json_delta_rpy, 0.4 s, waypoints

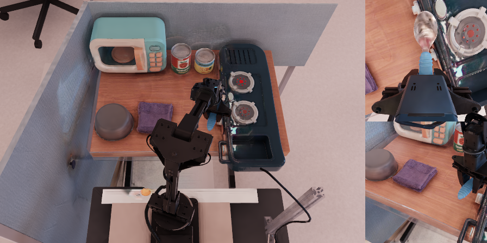R 271 -115 83, 8 -12 -99, -35 -93 8, 23. Camera -199 -7 891, 49 -2 -87, -1 -100 2

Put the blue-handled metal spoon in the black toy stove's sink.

{"arm": {"position": {"x": -37.0, "y": -49.2, "z": 9.3}, "rotation": {"roll": -2.0, "pitch": -5.2, "yaw": -24.3}, "grip": 0.00}}
